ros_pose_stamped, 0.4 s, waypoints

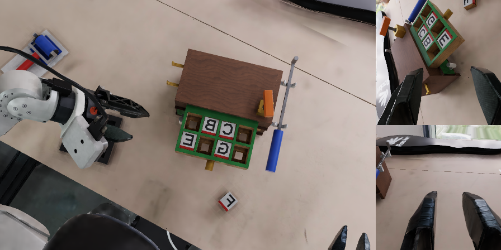R 237 -266 143, 97 16 -20, 16 -99 -1, 27. L 217 111 171, 29 -75 -60, -73 22 -64, 48. Camera 146 -27 832, 17 10 -98, 50 -87 0
right_pose: {position: {x: 0.2371, y: -0.2662, z: 0.1430}, orientation: {x: -0.772, y: -0.059, z: -0.630, w: 0.058}}
right_gripper: {position: 0.0275}
left_pose: {position: {x: 0.2165, y: 0.1112, z: 0.1708}, orientation: {x: 0.437, y: -0.779, z: 0.445, w: 0.061}}
left_gripper: {position: 0.0477}

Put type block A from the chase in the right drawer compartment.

right_pose: {position: {x: 0.2349, y: -0.2677, z: 0.1398}, orientation: {x: -0.774, y: -0.071, z: -0.627, w: 0.051}}
right_gripper: {position: 0.0286}
left_pose: {position: {x: 0.2026, y: 0.1376, z: 0.1473}, orientation: {x: 0.354, y: -0.864, z: 0.358, w: -0.010}}
left_gripper: {position: 0.0483}
